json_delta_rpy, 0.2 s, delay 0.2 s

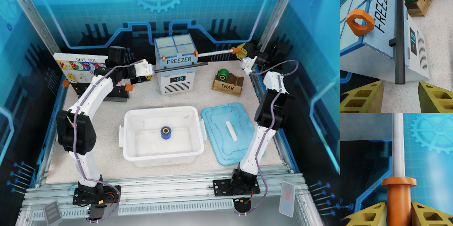R 574 -373 280, 61 79 0, 2 -1 100, 21. L 475 61 257, 47 -73 -50, -81 -13 -57, 35. Camera -183 2 945, 53 -3 -85, -5 -100 0

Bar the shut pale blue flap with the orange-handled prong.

{"right": {"position": {"x": 0.0, "y": -0.5, "z": -0.4}, "rotation": {"roll": 0.0, "pitch": 0.0, "yaw": -0.1}, "grip": 0.00}, "left": {"position": {"x": 0.9, "y": 0.0, "z": -1.6}, "rotation": {"roll": 0.1, "pitch": 0.5, "yaw": 0.2}, "grip": 0.38}}
